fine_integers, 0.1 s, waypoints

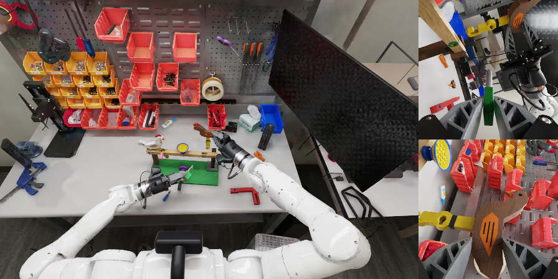R 528 -106 313, 76 64 -12, 2 17 99, 33. L 388 18 198, 37 -93 9, -33 -4 94, 10. Camera -81 -61 1046, 62 -2 -78, 0 -100 3
52800,-10562,31290,7276,18327,15368,3327,38793,1839,19814,15045,366,5675,998

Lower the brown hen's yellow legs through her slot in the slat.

52157,-9789,30701,7115,18459,15376,0,38766,1874,19800,15004,459,5652,0
